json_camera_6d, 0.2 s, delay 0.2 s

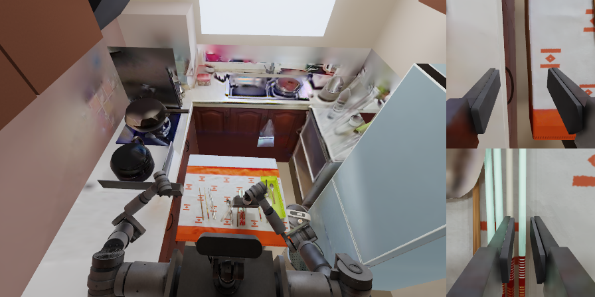R 135 373 1324, 0 45 89, 100 2 -1, 12. L -297 282 1228, 0 52 86, 100 4 -3, 36. Camera 1261, 0 -66 -75
{"right": {"position": [0.135, 0.373, 1.324], "rotation": [0.027, -0.894, 0.447, 1.000, 0.023, -0.014], "gripper": 0.012}, "left": {"position": [-0.297, 0.282, 1.228], "rotation": [0.053, -0.854, 0.517, 0.999, 0.044, -0.029], "gripper": 0.036}}

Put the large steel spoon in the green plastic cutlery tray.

{"right": {"position": [0.135, 0.369, 1.319], "rotation": [0.027, -0.894, 0.447, 1.000, 0.024, -0.014], "gripper": 0.008}, "left": {"position": [-0.297, 0.282, 1.228], "rotation": [0.053, -0.854, 0.517, 0.999, 0.044, -0.030], "gripper": 0.036}}
